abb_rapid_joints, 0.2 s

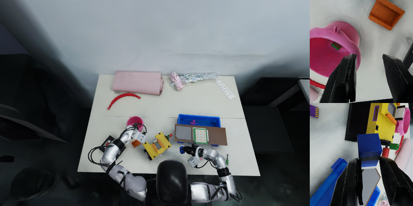R joints -10 -60 -2 -17 -10 -43 59, 223 -114 158, 27 71 -65, 40 52 75, 24. L joints -83 74 -79 1 3 5 -68, 316 212 132, 17 4 -98, -87 48 -13, 34. Camera 15 51 1146, 47 3 -88, 4 -100 -1
T_ROB_R: MoveAbsJ [-10.4,-60.5,-1.8,-17.2,-10.4,-42.7,59.3], vmax, fine, tool0;
T_ROB_R: g_MoveTo 23.6;
T_ROB_L: MoveAbsJ [-82.6,74.2,-79.0,1.0,2.6,5.1,-67.5], vmax, fine, tool0;
T_ROB_L: g_MoveTo 33.8;

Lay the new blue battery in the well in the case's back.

T_ROB_R: MoveAbsJ [-23.1,-59.3,7.2,-18.9,-13.9,-42.8,63.1], vmax, fine, tool0;
T_ROB_R: g_MoveTo 12.8;
T_ROB_L: MoveAbsJ [-79.4,77.1,-76.7,-1.8,-5.6,12.8,-65.1], vmax, fine, tool0;
T_ROB_L: g_MoveTo 34.1;
